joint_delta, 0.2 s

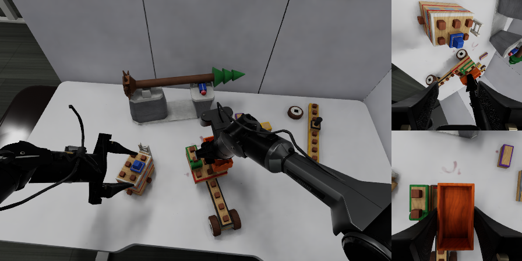R joints 43 110 -79 -10 45 23, 352 -33 122, 35 16 -92, 40 -92 0, 52. L joints 0 65 -35 -54 49 -46, 245 171 186, 39 -61 -69, 86 -3 51, 65. Camera 13 -10 697, 57 6 -82, 11 -99 0

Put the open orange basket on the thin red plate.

R500502503500499500459 L500500500500500500501
